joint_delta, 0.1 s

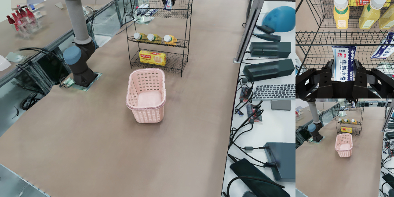R joints -170 -79 74 -89 -59 98, 535 355 423, -2 51 -86, -100 -4 0, 37. Camera 883 -595 763, -35 56 -75, 90 42 -11

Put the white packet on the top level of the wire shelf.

R500496525479500500464
